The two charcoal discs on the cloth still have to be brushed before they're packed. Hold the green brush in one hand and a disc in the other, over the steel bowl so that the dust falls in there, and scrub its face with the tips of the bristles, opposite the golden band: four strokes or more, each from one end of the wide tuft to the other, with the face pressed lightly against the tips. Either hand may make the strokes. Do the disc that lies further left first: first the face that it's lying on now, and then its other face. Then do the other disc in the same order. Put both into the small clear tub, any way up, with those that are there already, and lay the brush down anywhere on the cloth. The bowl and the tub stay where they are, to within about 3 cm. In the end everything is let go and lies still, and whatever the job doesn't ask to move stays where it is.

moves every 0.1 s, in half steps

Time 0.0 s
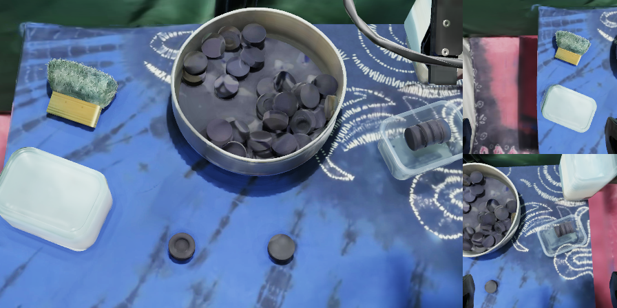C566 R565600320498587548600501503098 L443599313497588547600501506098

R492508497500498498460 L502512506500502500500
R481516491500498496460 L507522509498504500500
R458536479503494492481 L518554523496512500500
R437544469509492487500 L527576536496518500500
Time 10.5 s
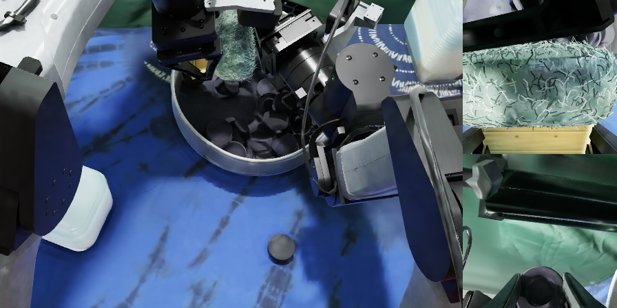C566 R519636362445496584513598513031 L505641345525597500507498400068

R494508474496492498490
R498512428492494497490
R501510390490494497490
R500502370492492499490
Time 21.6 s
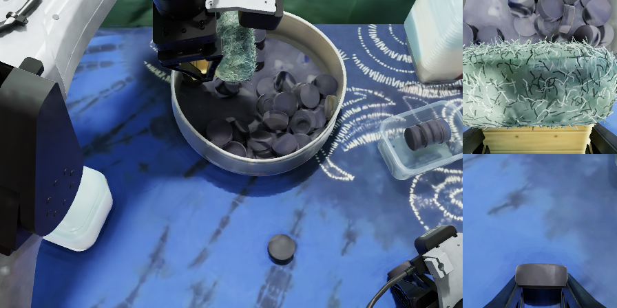C566 R568674288462570560584500554030 L506641344525597500506498400068

R502502498500500498471
R502502498498500500471
hold
hold
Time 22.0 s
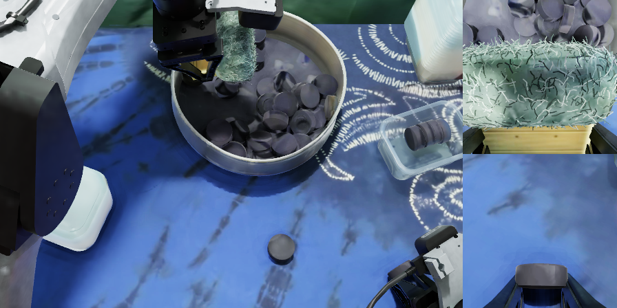C566 R568674288462570560584500554030 L506641344525597500506498400068

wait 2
R495484510501494492490
R488466521505490486490
R474426552520478468490
R456394576531468461490
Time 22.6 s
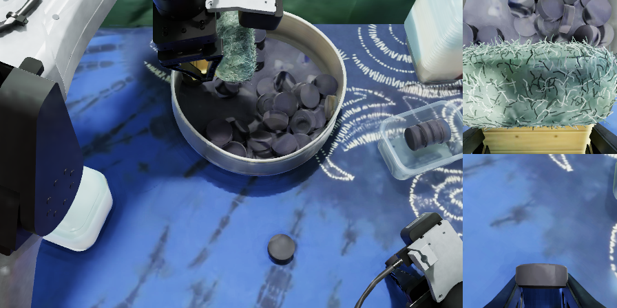C566 R565669292466572560575483564030 L506641344525597500506498400068

R436384607548456454490
R428388628558450451490
R418404633565446455490
R416418629567444459490
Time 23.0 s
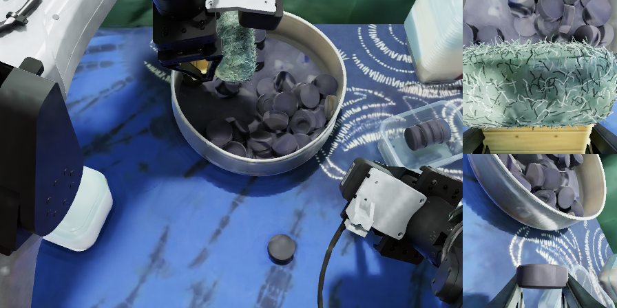C566 R553651315464556574535434567030 L506641344525597500506498400068

R416432627571440462490
R414444623573434462490
R413444617577430464490
R409436612582424469490
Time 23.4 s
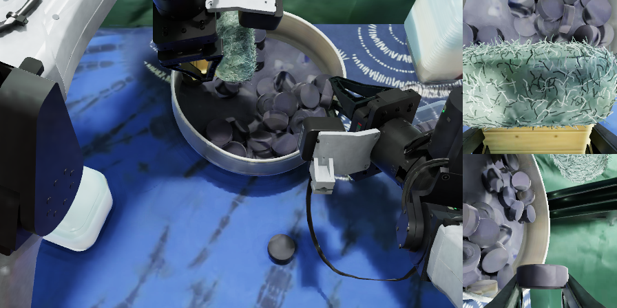C566 R541644338448532579500408538030 L506641344525597500506498400068

R407438590574430478490
R407450566561436485490
R416466529539452491490
R427474512524468496490
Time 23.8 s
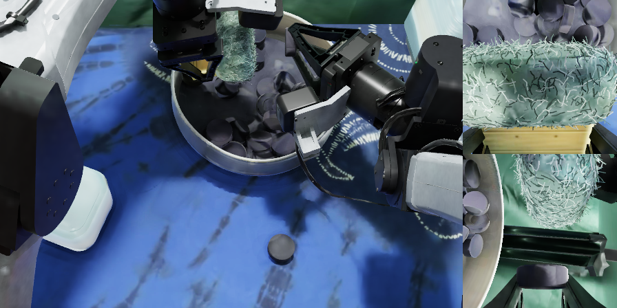C566 R529639350430516569485401508030 L506641344525597500506498400068

R450478500514480499490
R470480502510488499490
R484478503508492501490
R484478503508492501490
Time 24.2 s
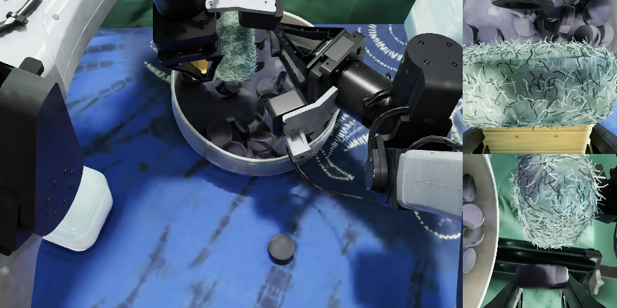C566 R526639349427514567484401504030 L506641344525597500506498400068

R486480503506492502490
R486482503504492502490
R488484503504494502490
R492490501
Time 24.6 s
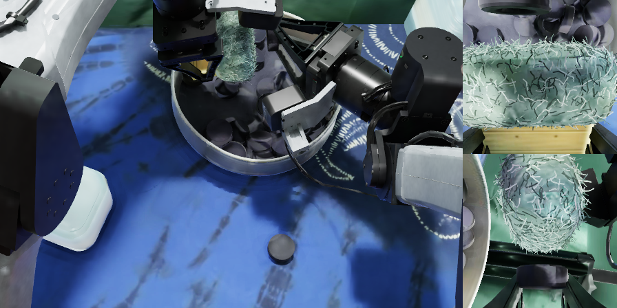C566 R525637350425512565485401501030 L506641344525597500506498400068

R496496500
hold
hold
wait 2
R484502499
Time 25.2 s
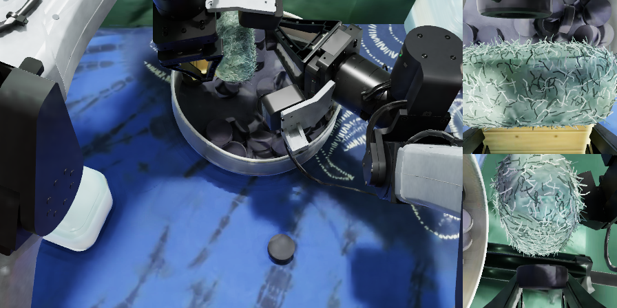C566 R524636350424512564485401501030 L506641344525597500506498400068

R468504501
R462508529
R467510561500506500490
R478508574502506500490 L506498498
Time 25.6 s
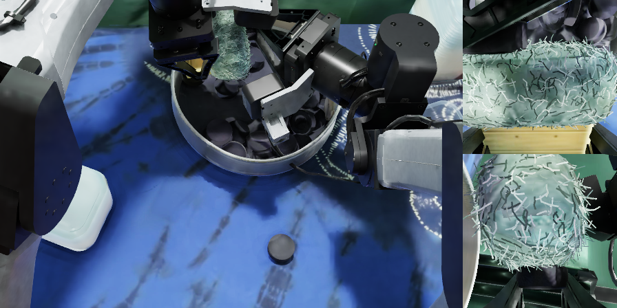C566 R518637355424511563485401500030 L504642345522598501508499400068

R487504569 L512498495498502494490
R494502527 L517498493497504492490
R497502486 L515498493498504494490
R499504436494502500490 L513498493
